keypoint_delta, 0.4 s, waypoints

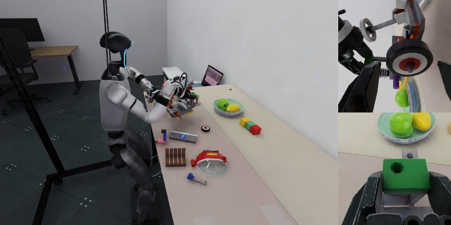R 135 426 866, 77 45 44, 44 11 -89, 40. L -8 487 904, 67 14 -72, -11 99 9, 60. Camera 587, 0 53 85, 100 0 0

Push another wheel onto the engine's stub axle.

R500500500518504465482496535 L419455598464588562513604514
